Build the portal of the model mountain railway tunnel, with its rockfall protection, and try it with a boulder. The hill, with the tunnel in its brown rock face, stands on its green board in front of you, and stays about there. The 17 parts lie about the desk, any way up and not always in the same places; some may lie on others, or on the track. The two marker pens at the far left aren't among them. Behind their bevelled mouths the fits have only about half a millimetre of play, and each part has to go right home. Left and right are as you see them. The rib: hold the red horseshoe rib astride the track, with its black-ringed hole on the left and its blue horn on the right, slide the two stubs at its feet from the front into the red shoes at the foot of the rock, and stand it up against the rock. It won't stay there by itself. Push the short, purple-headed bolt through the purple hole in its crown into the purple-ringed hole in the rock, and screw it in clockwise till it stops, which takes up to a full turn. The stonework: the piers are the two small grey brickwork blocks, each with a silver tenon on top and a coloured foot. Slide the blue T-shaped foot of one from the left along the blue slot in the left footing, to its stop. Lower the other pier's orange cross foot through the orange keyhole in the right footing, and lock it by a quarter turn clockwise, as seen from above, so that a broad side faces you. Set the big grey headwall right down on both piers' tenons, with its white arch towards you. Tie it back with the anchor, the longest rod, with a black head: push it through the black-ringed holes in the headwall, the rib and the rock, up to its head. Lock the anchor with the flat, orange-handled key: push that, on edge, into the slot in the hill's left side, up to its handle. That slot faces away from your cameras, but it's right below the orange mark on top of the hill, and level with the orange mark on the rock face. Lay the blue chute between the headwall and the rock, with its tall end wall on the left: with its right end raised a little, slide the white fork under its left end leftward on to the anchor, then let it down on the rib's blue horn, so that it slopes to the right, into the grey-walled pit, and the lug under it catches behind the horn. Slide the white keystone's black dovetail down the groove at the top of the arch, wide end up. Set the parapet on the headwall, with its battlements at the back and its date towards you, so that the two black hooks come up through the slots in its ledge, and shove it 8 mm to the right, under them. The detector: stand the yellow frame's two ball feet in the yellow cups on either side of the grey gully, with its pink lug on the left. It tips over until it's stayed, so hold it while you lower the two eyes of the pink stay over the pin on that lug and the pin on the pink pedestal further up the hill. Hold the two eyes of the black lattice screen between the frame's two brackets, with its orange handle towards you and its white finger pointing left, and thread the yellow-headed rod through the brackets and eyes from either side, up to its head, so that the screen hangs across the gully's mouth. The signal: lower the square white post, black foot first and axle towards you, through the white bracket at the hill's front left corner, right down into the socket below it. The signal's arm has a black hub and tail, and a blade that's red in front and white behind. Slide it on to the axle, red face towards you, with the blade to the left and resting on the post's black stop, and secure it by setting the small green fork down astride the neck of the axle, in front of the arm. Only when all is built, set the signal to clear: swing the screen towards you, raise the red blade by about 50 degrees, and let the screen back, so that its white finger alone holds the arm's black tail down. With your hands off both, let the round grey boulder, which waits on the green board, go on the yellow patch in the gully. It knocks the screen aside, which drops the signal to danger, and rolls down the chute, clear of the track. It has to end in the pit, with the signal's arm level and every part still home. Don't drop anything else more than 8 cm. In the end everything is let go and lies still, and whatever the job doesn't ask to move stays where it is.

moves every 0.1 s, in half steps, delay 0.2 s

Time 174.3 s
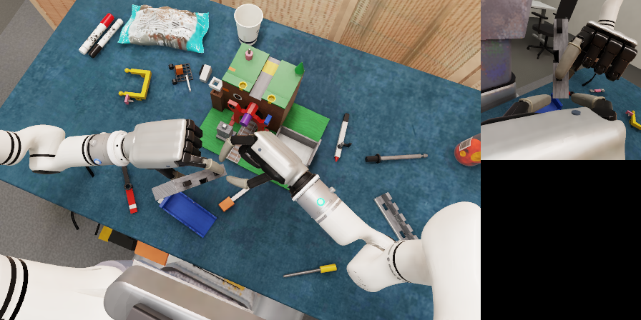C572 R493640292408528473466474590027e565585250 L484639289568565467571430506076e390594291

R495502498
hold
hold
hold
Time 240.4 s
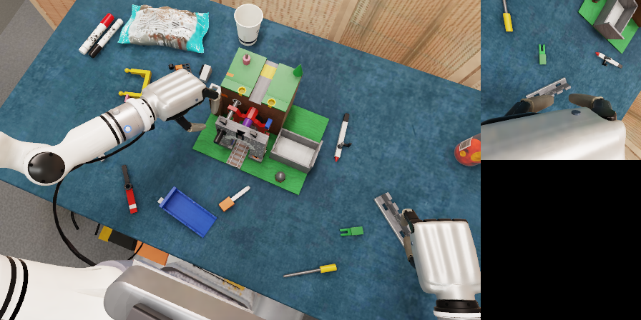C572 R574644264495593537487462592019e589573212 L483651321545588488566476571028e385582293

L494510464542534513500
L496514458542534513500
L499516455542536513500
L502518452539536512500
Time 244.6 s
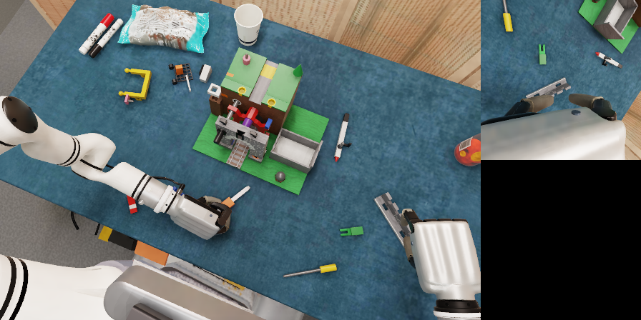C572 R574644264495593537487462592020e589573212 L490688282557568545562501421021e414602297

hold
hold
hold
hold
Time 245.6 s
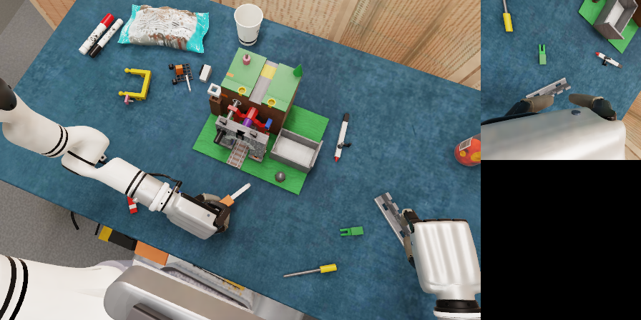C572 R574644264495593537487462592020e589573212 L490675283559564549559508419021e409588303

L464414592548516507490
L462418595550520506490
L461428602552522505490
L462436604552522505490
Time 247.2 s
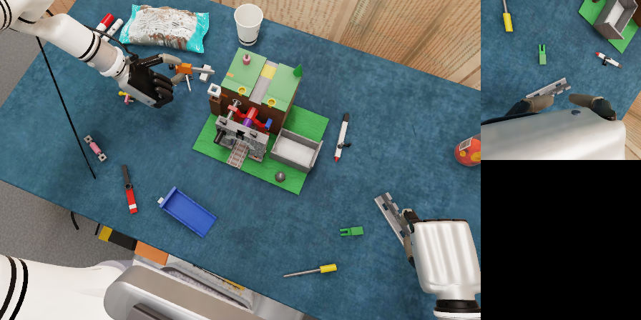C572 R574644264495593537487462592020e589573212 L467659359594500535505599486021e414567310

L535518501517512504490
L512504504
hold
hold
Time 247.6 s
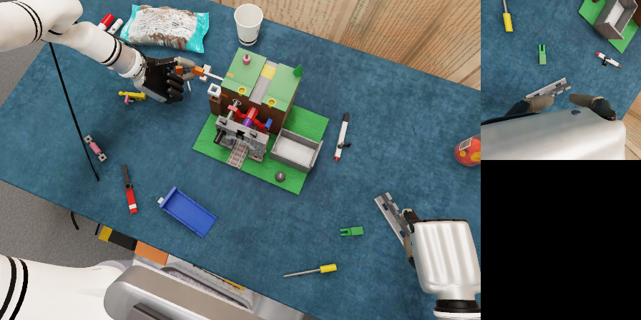C572 R574644264495593537487462592020e589573212 L473663361597500526500600500021e418573310

hold
hold
R510470503500500500476
R520442507500500500476
R530410512500498500495
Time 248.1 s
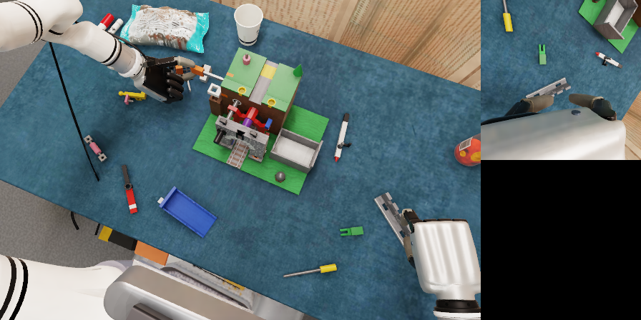C572 R575642264495593537488463592008e590569212 L473664361597500526500600500021e418573310

R533394513
R517412547498496512500e487390516
R496436581495492526500e478410530
R478470606493494535500
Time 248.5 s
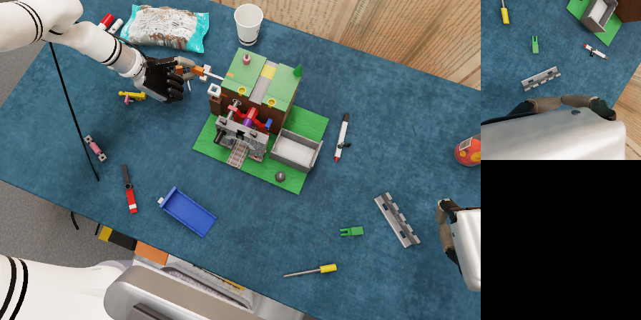C572 R580623268489592536488462592000e589552216 L473664361597500526500600500021e418573310

R468492614490496539500
R457510614488500541500
R453514614489504543500
R444524608487508548500
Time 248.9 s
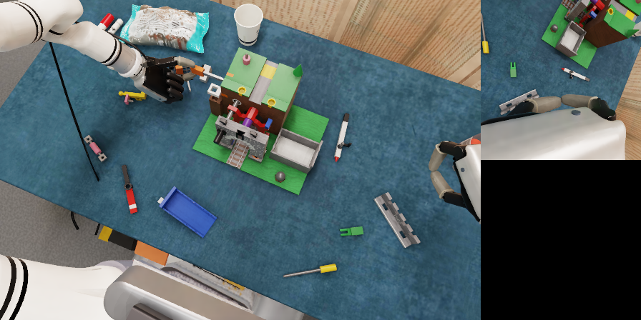C572 R574620291461587530496466594000e585544226 L473664361597500526500600500021e418573310

R444526607487510548500
R438532598487512548500
R436534592487514548500
R433540581486514551500
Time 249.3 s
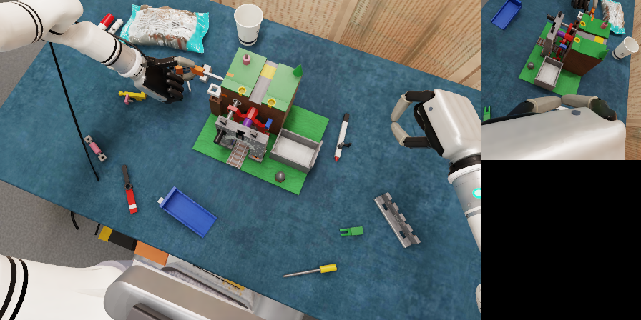C572 R562625313434570526514477596000e580549237 L473664361597500526500600500021e418573310

R435542575486516551500
R432554566483518550500
R428560561485518549500
R430578545486516546500e470592523
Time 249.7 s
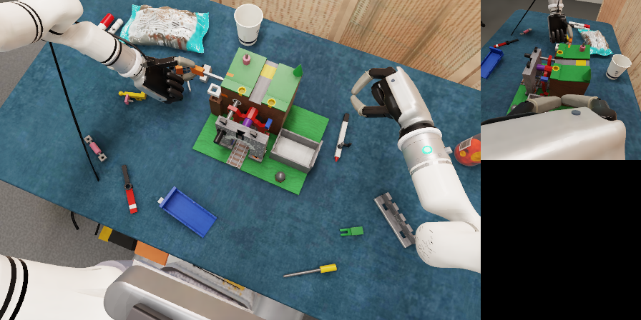C572 R548634329416545529531495595000e575561246 L473664361597500526500600500021e418573310

R432592534488514541500e464604512
R445608509492508523500
R456612492496502506500
R467596487
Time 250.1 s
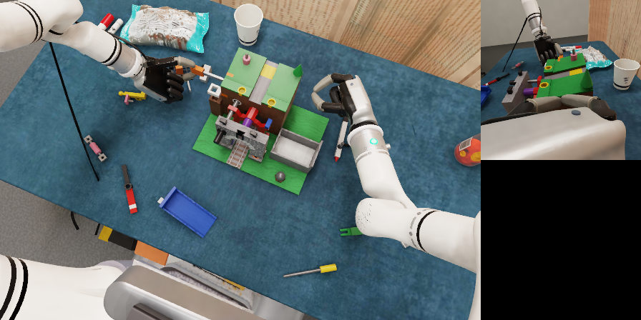C572 R535652335409524535538512592000e567579250 L473664361597500526500600500021e418573310

R471580488
R487542494
R496514495
hold
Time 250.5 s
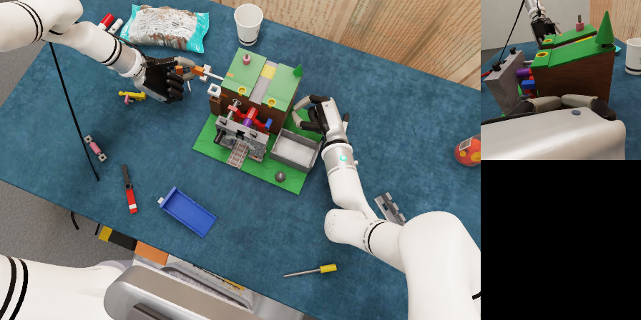C572 R529668333409523535538514591000e560594248 L473664361597500526500600500021e418573310

hold
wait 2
R494500502
R489502504
R484500509
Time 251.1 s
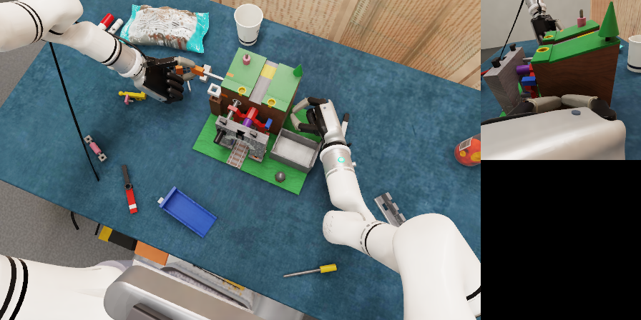C572 R530667333409524535538513591000e559595248 L473664361597500526500600500021e418573310

R488498507
R495498504
hold
hold
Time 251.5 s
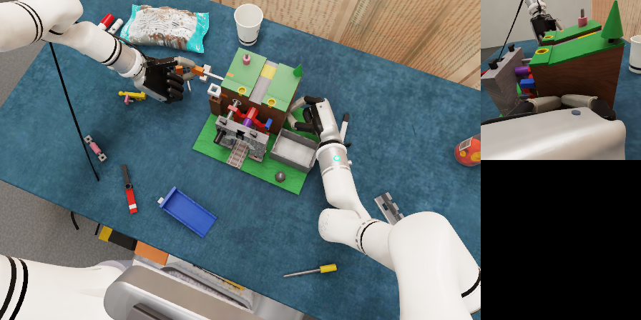C572 R528667334409524535538513591000e558595249 L473664361597500526500600500021e418573310

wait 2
L506500498497502503490
L509502496492502507490
L514500492496502506490
L515500490
L513498495e518490501
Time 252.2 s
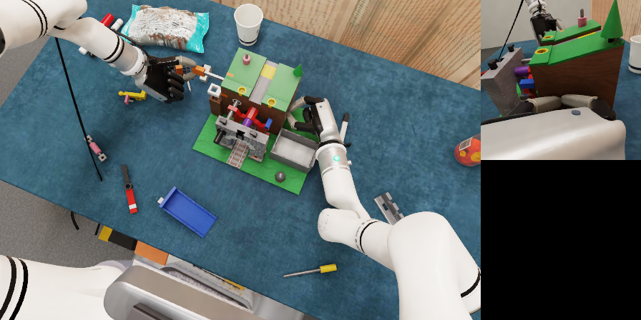C572 R528667334409524535539513591000e558595249 L474664360597504526497600496021e420572311

L508498499e518496501
hold
hold
hold
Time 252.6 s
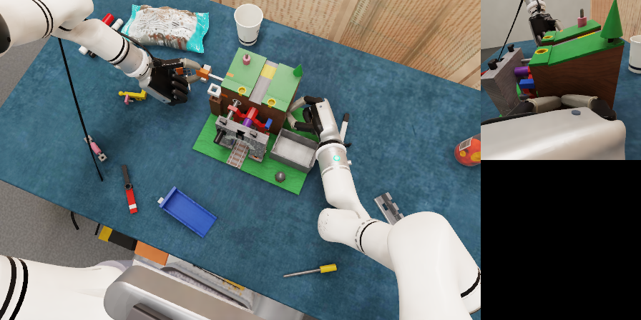C572 R528667334409524535539513591000e558595249 L476664359597504526497600497021e423571311

hold
L509500496
L515500494
L516500491
L514498492
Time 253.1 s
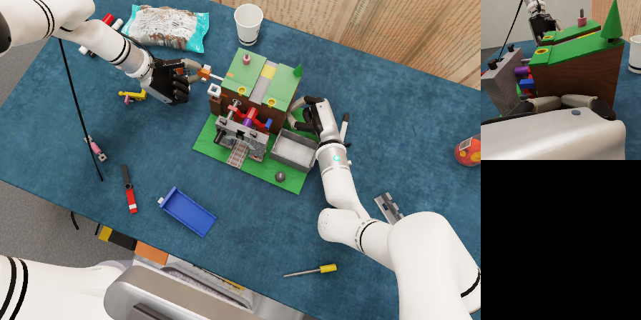C572 R528667334409524535539513591000e558595249 L477664359597504526497600497021e423570311

L512498493
L514498492
L516500491
L519498488
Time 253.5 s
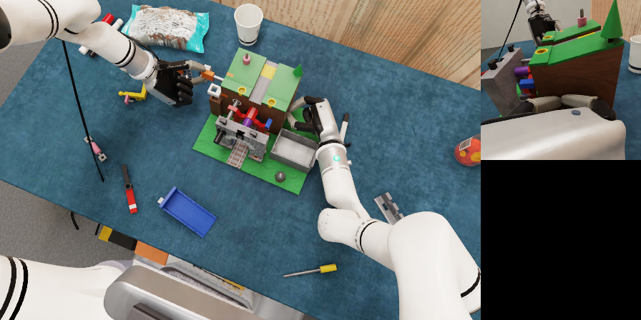C572 R528667334409524535539513591000e558595249 L479664358596504526496600498021e424568311

L519498488
L516498487
L514498488497502497490
L514498488497502497490
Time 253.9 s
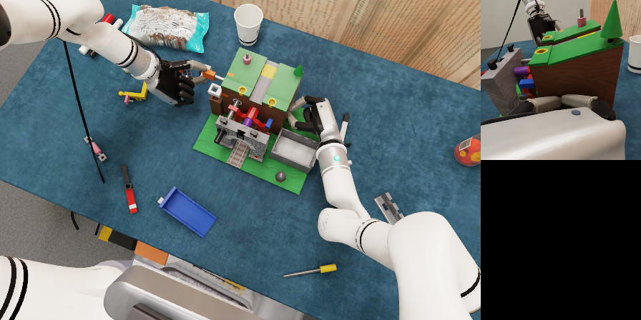C572 R528667335409524535539513591000e558595249 L480664358596505526495600499021e425568312

L514500488497502497490
L514500488497502497490
L514498488496502495490
L514498486494502496490
L514498486
L514498486
L512498487
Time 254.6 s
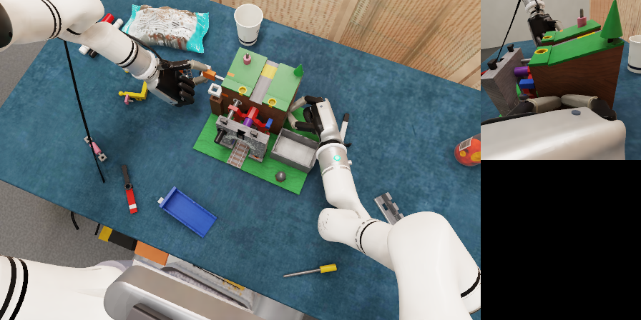C572 R528667335409524535539513591000e558595249 L480664358596505526496600498021e425568312

L512498487
L514498486
L514498486
L513498488497502497519
L513498488497502497519
L514498486497502497514
L505500496
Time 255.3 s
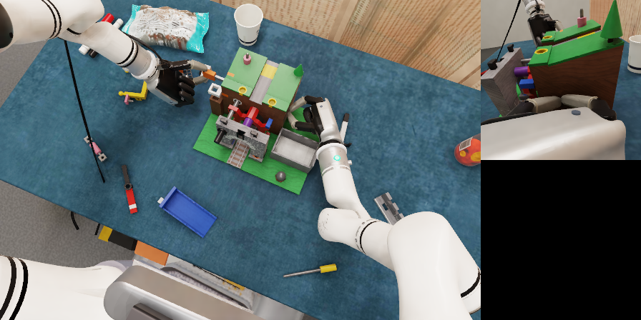C572 R528667335409524535539513591000e558595249 L481664357597504526497600497026e425568312

hold
L497498503
L499500498
L479500496
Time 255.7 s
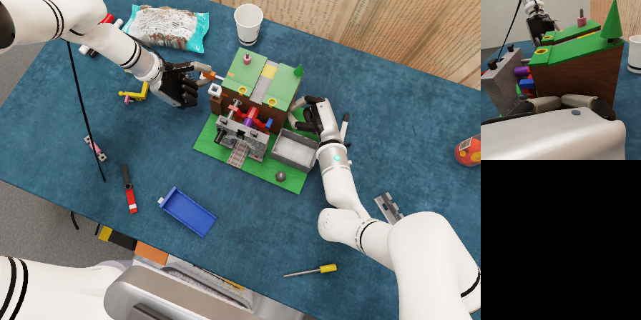C572 R528667335409524535539513591000e558595249 L482664356597504525497600496027e425568312

L457498494
L439490505504498499500
L439482516505500496500
L460486514
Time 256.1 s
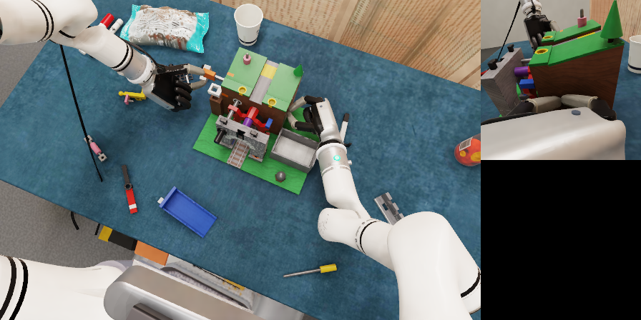C572 R528667335409524535539513591000e558595249 L475663355597503524498600497027e421567311

L485492521510498494500
L497492531517500489500
L495496530512498493500
L507506508505498496500
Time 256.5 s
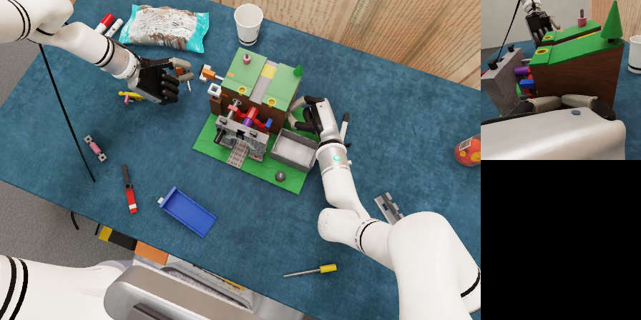C572 R528667334409524535539513591000e558595249 L470660361597496524503600505027e416568311

L519510494
L519512493501500497500
L517510495
L516508496502498499500
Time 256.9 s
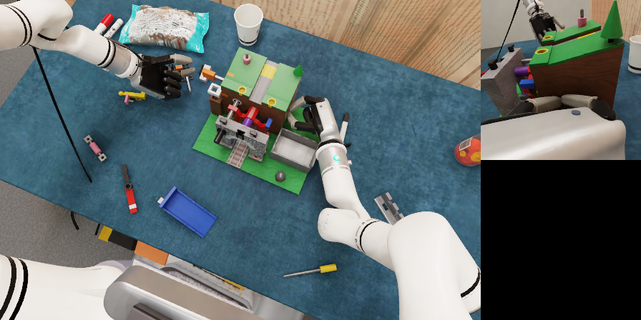C572 R528667334409524535539513591000e558595249 L472662361597494524504600508027e415571310

L516506496
L514504499504500499500
L513504501
L509506496
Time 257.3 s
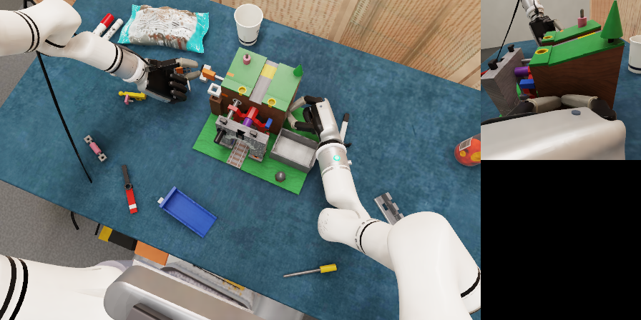C572 R528667334409524535539513591000e558595249 L475663361597493524505599510027e416571310

L503504497
hold
hold
hold
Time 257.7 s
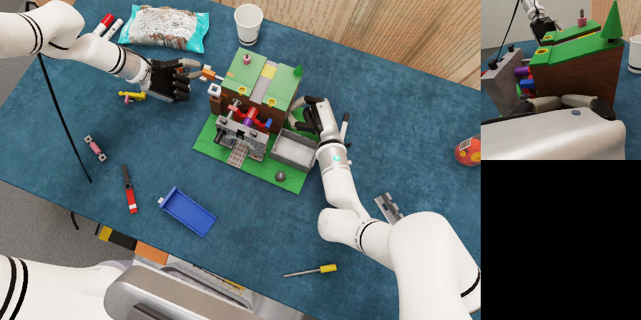C572 R528667334409524535539513591000e558595249 L476663361597492525505599511027e416572310

L502500499500500500469
L502500499500500500469
L502500499500500500491
hold
hold
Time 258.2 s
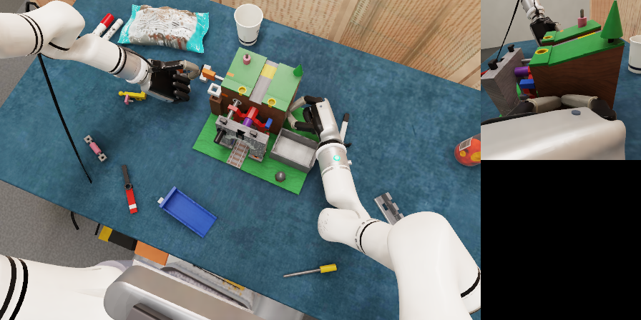C572 R528667334409524535539513591000e558595249 L476664361597492525505599510000e416572310

hold
L507500497
L512500493
L509498496
L506498500
L509498496
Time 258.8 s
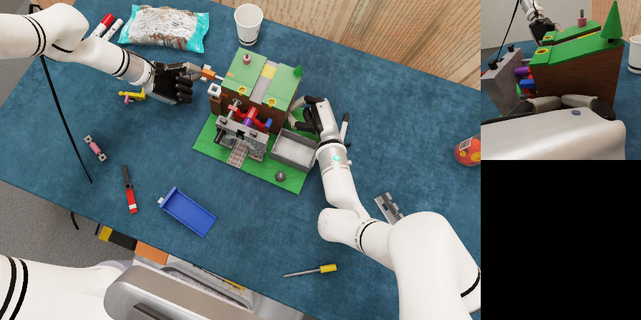C572 R528667334409524535539513591000e558595249 L478664359597492525505599510000e417571311

L509496496
L514496492
L518496491
L518496491
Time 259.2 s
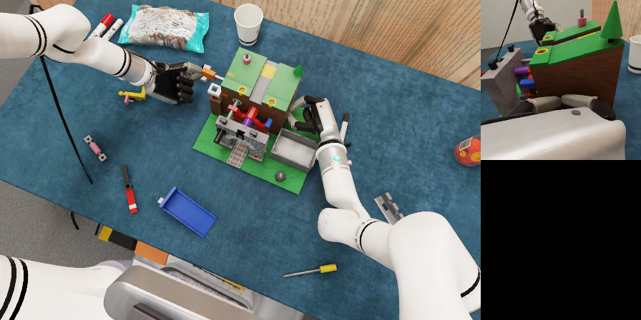C572 R528667334409524535539513591000e558595249 L478664360596493526504599511000e417570311

L518496491
L517494489
L517494489
L517496489
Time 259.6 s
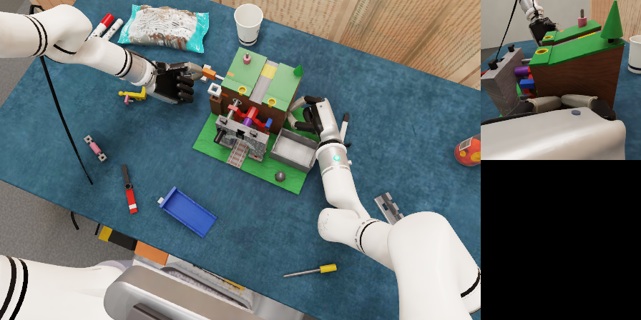C572 R528667335409524535539513591000e558595249 L478664360596494526503599512000e417570311

L517496489
L517494489
L517494489
L517496489
L517496489
L517494489
L517494489
L517496489
L517496489
L512492491495504493500
L507490491494506491500
L512492487495504493500
L517496484
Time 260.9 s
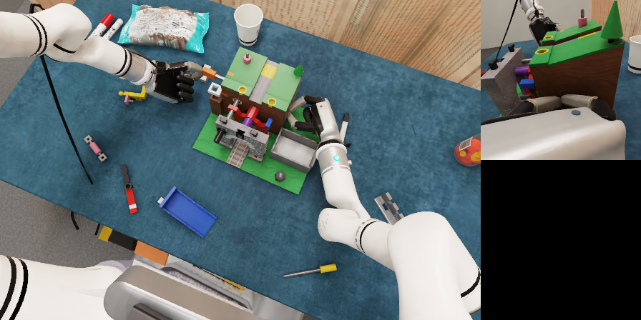C572 R528667335409524535539513591000e558595249 L479663360597492525505599511000e417570311

L514498488
L520498486
L523498482
L524498480
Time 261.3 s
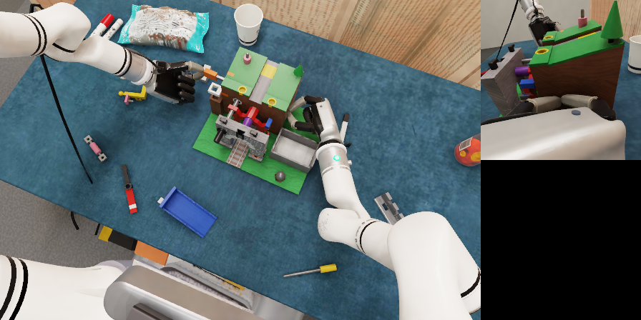C572 R528667335409524535539513591000e558595249 L479663360596492525505599511000e417570311

L522498480496504495500
L522496480496506495500
L522496480496506495500
L522496478496504495500
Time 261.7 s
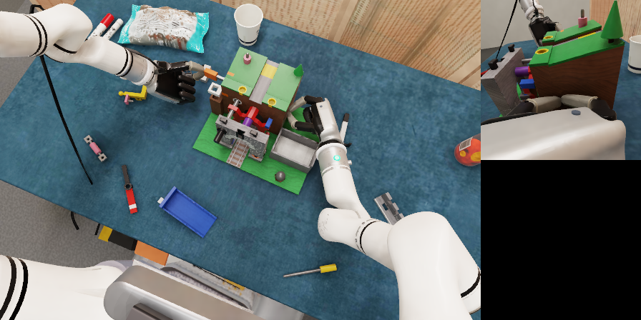C572 R528667335409524535539513591000e558595249 L480663360596492526505599511000e417570311

L522498478496504495500
L522496478496506495500
L522496478496506495500
L522496478496506495500
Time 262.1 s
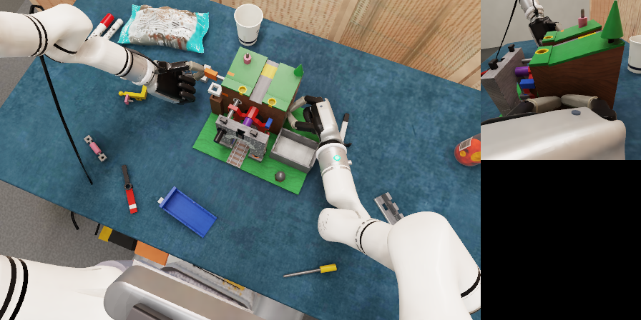C572 R528667335409524535539513591000e558595249 L480663360596492526505599511000e417570311

L522498478496506495500
L522498478496504495500
L522496478496504495500
L522496478496506495500
L522496478496506495500
L522498478496506495500
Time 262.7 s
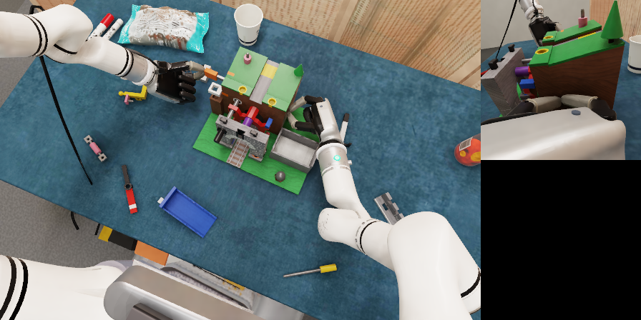C572 R528667335409524535539513591000e558595249 L480663360596492526505599512000e417570311

L515498479493508494500
L509498479493510494500
L514498477494506496500
L510502487
L512500487
